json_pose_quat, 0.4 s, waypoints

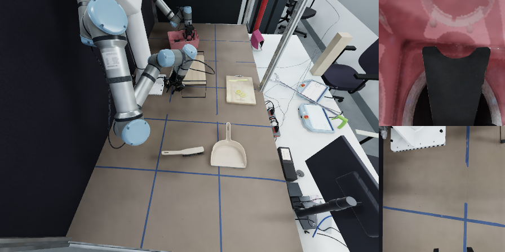R 258 -368 276, -43 -2 -90, 90 3 -43, 36. L 305 706 30, 5 -16 -99, -95 -31 0, 52. Camera 438 -1128 1014, -4 56 -83, 100 7 -1
{"right": {"position": [0.258, -0.368, 0.276], "rotation": [0.152, -0.678, -0.702, 0.158], "gripper": 0.036}, "left": {"position": [0.305, 0.706, 0.030], "rotation": [0.047, 0.808, -0.583, 0.068], "gripper": 0.052}}

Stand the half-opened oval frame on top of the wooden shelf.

{"left": {"position": [0.303, 0.707, 0.029], "rotation": [0.044, 0.808, -0.584, 0.064]}}
